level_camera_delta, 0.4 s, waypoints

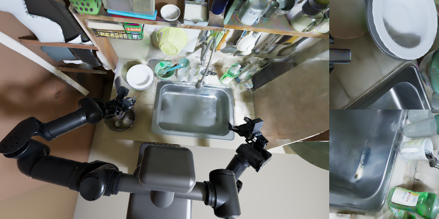R 476 799 148, -20 59 78, 96 -3 27, 107. L -206 812 272, 35 78 51, 83 -1 -55, 25. Camera 925, 2 97 25, 100 -2 0

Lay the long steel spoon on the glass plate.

R491499502502497497494 L500489501501500500475
